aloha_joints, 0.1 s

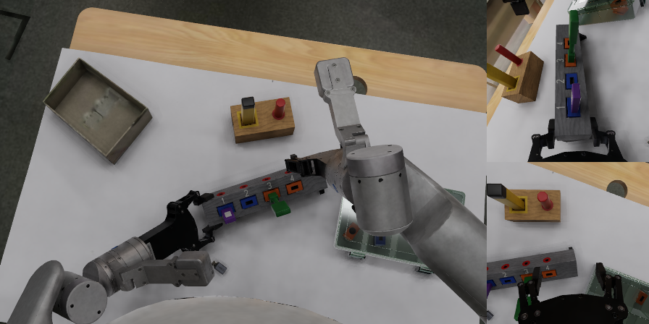R joints 26 34 -52 -117 109 53 -77, 367 -60 141, 37 18 -91, 40 -92 -2, 71. L joints 41 10 2 -106 41 -20 -29, 265 100 43, 65 -58 -50, -76 -42 -50, 44. Camera 134 17 944, 24 4 -97, 18 -98 0
[0.709, 0.172, 0.033, -1.857, 0.720, -0.350, -0.506, 0.62, 0.454, 0.590, -0.907, -2.033, 1.894, 0.925, -1.337, 1.00]

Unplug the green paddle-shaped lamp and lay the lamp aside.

[0.705, 0.172, 0.034, -1.852, 0.720, -0.350, -0.507, 0.00, 0.785, 0.676, -1.250, -2.062, 2.125, 0.719, -1.392, 1.00]
